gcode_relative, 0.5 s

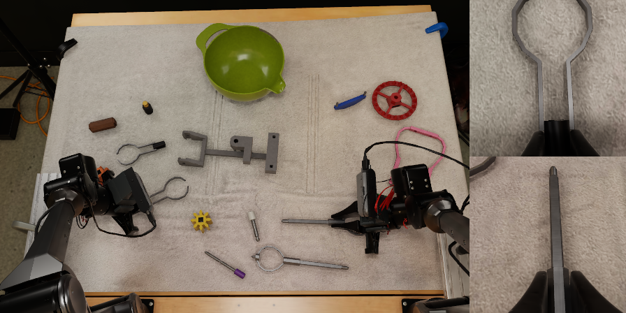R 194 -135 18, 4 80 -60, 100 -5 0, 13. L 239 286 18, 21 -41 -89, -89 -46 0, 14. Camera -33 17 968, 37 6 -93, 0 -100 -7

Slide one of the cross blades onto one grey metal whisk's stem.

T1 G91 G1 X5.1 Y-0.7 Z38.1 A1.0 B3.4 C-1.6 S0.0
T2 G91 G1 X14.3 Y-9.8 Z48.1 A0.0 B-3.6 C-4.3 S0.0
